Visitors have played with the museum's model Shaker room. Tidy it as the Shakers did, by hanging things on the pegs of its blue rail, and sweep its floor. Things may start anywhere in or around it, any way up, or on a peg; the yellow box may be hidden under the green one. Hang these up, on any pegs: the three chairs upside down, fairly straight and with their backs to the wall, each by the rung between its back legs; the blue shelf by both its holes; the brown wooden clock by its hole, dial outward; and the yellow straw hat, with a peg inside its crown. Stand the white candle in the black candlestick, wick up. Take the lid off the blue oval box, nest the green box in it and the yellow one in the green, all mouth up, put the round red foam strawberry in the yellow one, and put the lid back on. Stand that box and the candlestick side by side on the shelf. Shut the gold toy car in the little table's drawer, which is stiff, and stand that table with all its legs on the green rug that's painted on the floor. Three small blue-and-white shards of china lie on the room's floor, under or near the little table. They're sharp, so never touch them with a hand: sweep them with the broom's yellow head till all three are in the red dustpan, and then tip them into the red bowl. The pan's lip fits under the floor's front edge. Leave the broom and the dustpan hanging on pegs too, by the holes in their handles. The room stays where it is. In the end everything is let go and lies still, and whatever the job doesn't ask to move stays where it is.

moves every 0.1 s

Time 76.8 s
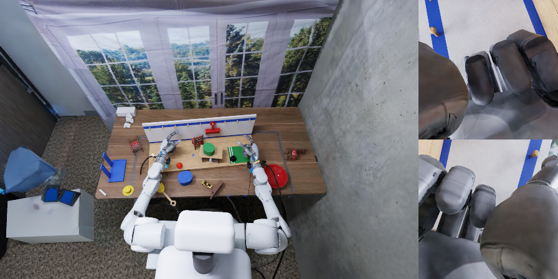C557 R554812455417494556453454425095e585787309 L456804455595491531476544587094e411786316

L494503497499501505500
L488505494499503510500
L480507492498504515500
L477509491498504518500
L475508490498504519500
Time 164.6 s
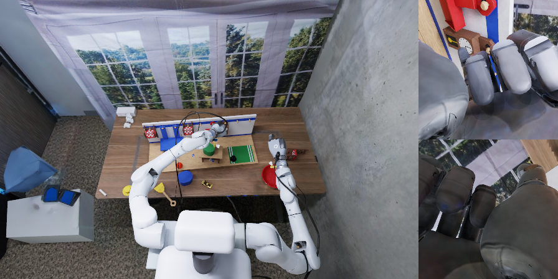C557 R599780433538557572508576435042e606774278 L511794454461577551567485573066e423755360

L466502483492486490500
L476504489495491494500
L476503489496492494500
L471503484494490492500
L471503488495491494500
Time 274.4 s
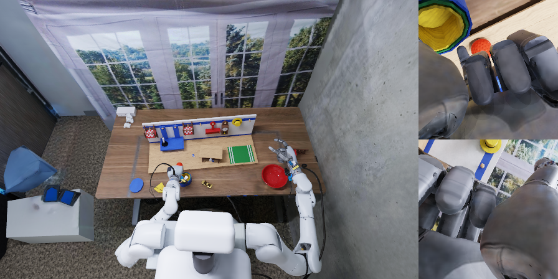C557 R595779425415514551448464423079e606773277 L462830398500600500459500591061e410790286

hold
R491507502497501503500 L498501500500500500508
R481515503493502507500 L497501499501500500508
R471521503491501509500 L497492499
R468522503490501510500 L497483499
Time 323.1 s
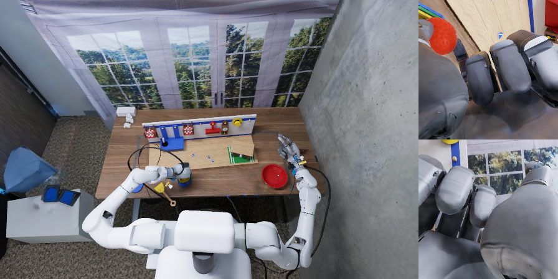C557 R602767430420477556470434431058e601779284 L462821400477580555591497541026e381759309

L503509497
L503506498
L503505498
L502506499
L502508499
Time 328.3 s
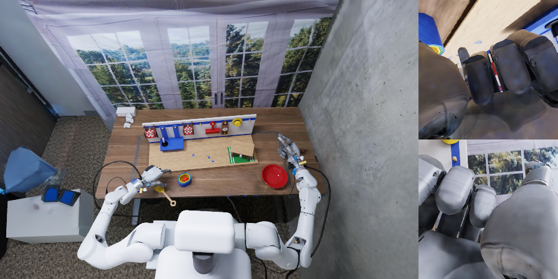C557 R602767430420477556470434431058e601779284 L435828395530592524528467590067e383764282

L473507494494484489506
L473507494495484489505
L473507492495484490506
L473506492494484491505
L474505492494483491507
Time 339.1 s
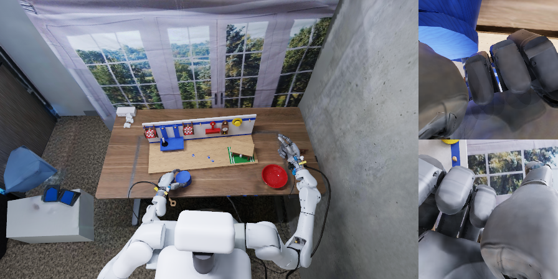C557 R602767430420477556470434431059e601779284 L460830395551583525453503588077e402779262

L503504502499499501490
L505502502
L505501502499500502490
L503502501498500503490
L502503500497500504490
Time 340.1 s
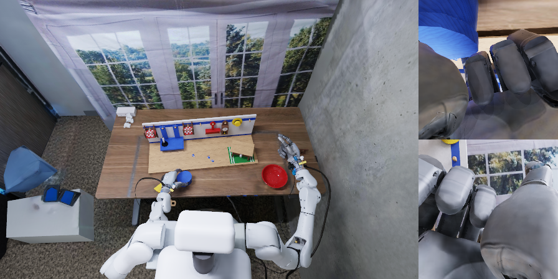C557 R602767430420477556470434431059e601779284 L461833396538591519452502588077e402781269

L500506499
L500503499
L500502499
L500502499
L500502499
L499502499
L499502499
hold
L500501499500500500515
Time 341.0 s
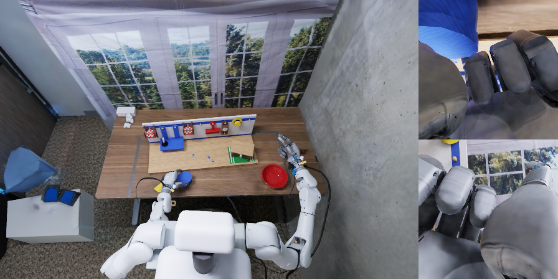C557 R602767430420477556470434431059e601779284 L462833396537591519452502588077e402782269

L500501499500500500515
L499501499500500500512
L499501500
hold
hold
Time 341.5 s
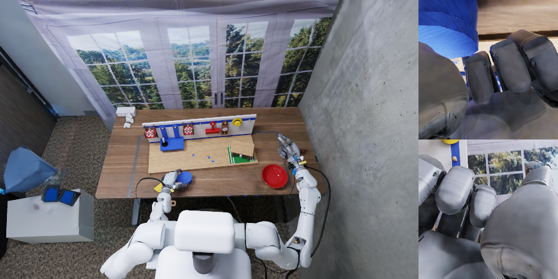C557 R602767430420477556470434431059e601779284 L462834396537591519452502588086e402781269

hold
L499501500500500500506
L499502500500500500506
L495493498
L492483496
L491478495500502503500
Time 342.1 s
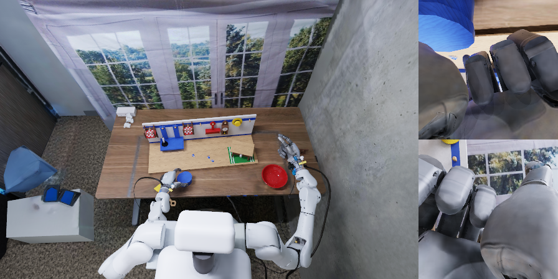C557 R602767430420477556470434431059e601779284 L460830395537591518453501588091e400780269

L492481495500504505500
L497488497501507510500
L501495499502510514500
L507498499501512515500
L508498499501512515500
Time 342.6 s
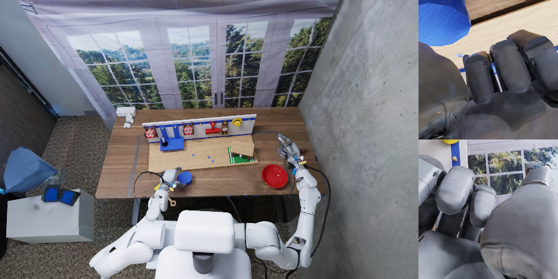C557 R602767430420477556470434431059e601779284 L459826394520597516467491594091e392774275

L509498500501512515500
L509499500501512515500
L509499501502511515500
L509499501502511515500
L510500500501511515500
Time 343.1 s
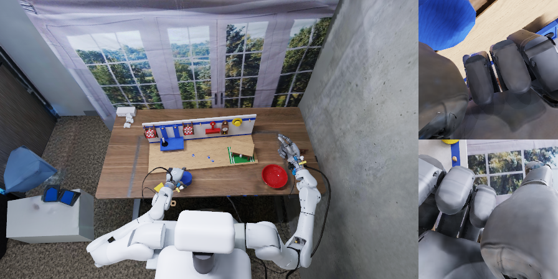C557 R602767430420477556470434431059e601779284 L463826393496598517490482598091e387770286

L510499501501511515500
L511499501502511515500
L510499501502510515500
L509502501502510515500
L509502502502510515500
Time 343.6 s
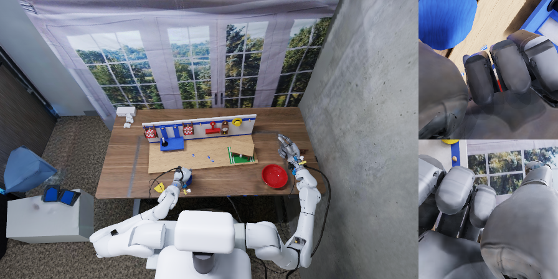C557 R602767430420477556470434431059e601779284 L467826393472593524514479597091e387771295

L509503501502509516500
L509503501503509515500
L508505500502509515500
L505506500502508516500
L504505500502508516500
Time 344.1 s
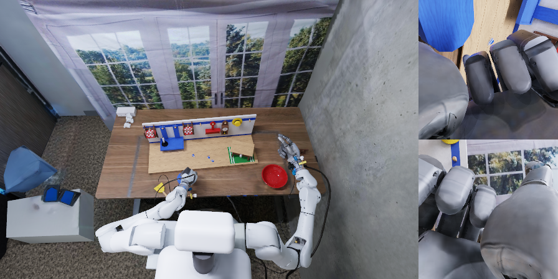C557 R602767430420477556470434431059e601779284 L469829393450579535536482592091e390774300

L503506500502508515500
L501506500502507516500
L499507500502506516500
L502504500501504509500
L500503500501504509500
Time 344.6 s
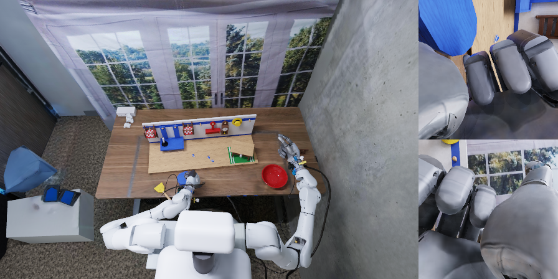C557 R602767430420477556470434431059e601779284 L468832393437563544549489586091e393776304

L497503501503505513500
L499504500502504509500
L501503500501503507500
L499501501501504509500
L500501501501502506500
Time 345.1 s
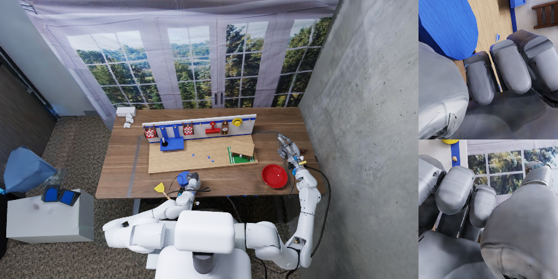C557 R602767430420477556470434431059e601779284 L467833394430550551557495582091e394777305

hold
hold
hold
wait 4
L493505505
L485511511500501500500
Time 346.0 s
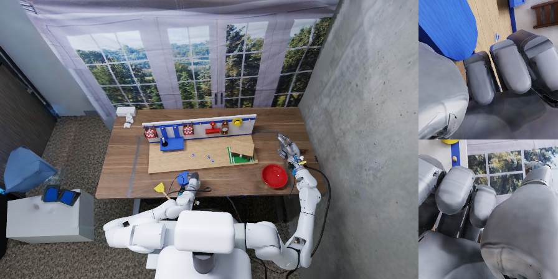C557 R602767430420477556470434431059e601779284 L466834395430550552557495582091e394778306

L481512512
L482510509
L491506504499500500495
L497503500499500500495
L500500499500500500460
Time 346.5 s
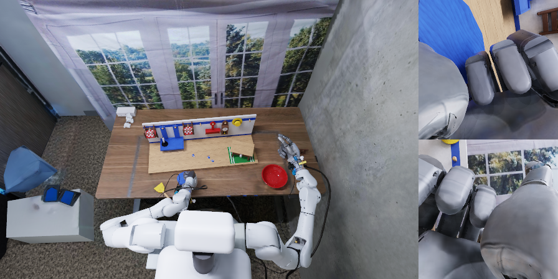C557 R602767430420477556470434431059e601779284 L462837398430550551557496582086e392775306

L500500499500500500460
L500500499500500500460
L500500500500500500460
L500500500500500500460
L500493499
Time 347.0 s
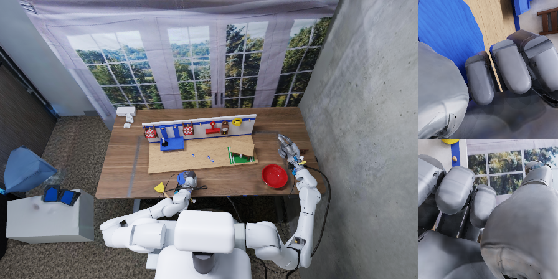C557 R602767430420477556470434431059e601779284 L462837398430550551557496582083e392775306

L500485499
L500477501
L499473503
L499482503
L499492503
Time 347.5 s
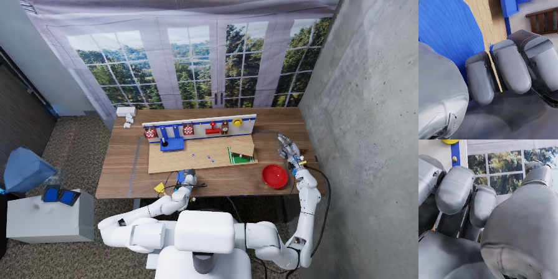C557 R602767430420477556470434431059e601779284 L462829398430550551557495582083e390772308

L499499501
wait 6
L496491512500503500490
L493483524501506500490
L489478536503505501490
L488483538502505501490
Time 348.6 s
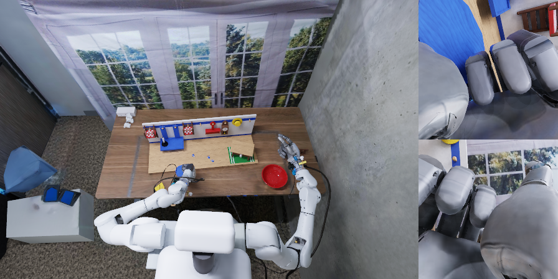C557 R602767430420477556470434431059e601779284 L460825407434550556563496578083e387768311

L488487538501505501490
L490490526
L490490526502502501490
L491492529501505500490
L486489537501505500490
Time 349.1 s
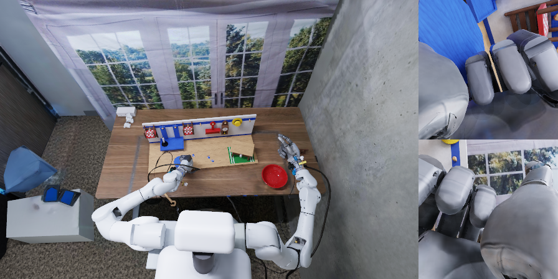C557 R602767430420477556470434431059e601779284 L456821421439550562569496572083e386763317

L488490527
L488490526502502501490
L490491529501505500490
L486489536501505500490
L488489527
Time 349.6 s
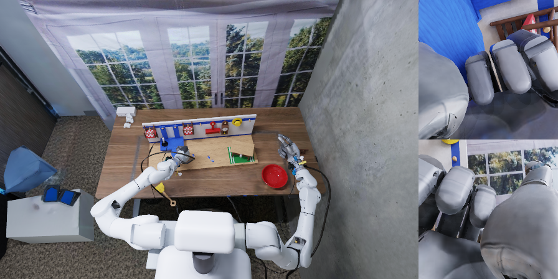C557 R602767430420477556470434431059e601779284 L451817435443548566574495567083e386759322

L489492526501503500490
L492496527501505500490
L487495529501503500490
L491495524500503500490
L496497514
